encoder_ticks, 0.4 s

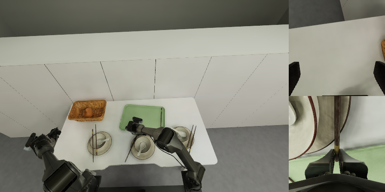R joints 54 130 -93 -21 55 87, 320 21 40, 25 -10 -96, 38 92 0, 8. L joints 51 70 -47 -3 41 -28, 201 535 210, 33 37 -87, 93 -25 25, 99. Camera -115 -40 987, 65 0 -76, -4 -100 -3
2666,3531,988,1805,2678,3042,8,2631,2848,1510,2016,2511,1728,99

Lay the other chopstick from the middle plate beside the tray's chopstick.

2666,3487,942,1824,2762,3005,0,2631,2848,1510,2016,2511,1728,99
